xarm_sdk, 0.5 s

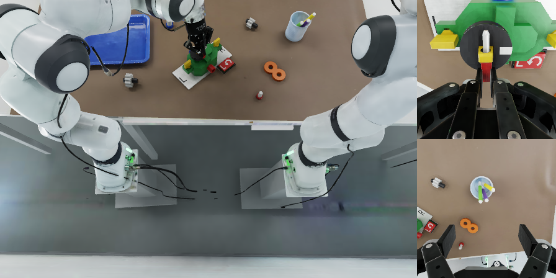R 555 -410 365, 0 0 -100, -14 -99 0, 88. L 364 35 132, -19 -17 -97, 68 -74 0, 12. Camera -281 14 1001, 31 -1 -95, 1 -100 1
right.set_servo_cartesian([555.2, -409.9, 365.3, 179.9, 0.2, -7.8])
right.set_gripper_position(843)
left.set_servo_cartesian([363.8, 34.9, 131.8, -179.9, 14.6, 42.6])
left.set_gripper_position(120)

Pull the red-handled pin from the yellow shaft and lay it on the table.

right.set_gripper_position(850)
left.set_servo_cartesian([333.2, 8.4, 149.1, -179.9, 14.8, 41.1])
left.set_gripper_position(1)
